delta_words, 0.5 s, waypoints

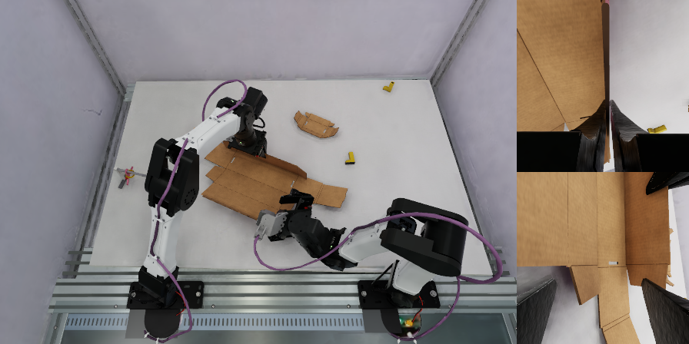R 52 899 407, -49 39 78, 28 -78 56, 84. L -24 886 572, 10 98 19, 43 -21 88, 2. Camera 946, -3 87 50, 100 4 0

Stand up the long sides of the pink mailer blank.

R left 19 up 37 away 29 tipnear 4 ccw 3 tipleft 4 open 1 L right 1 up 3 away 3 tipaway 2 cw 3 close 2
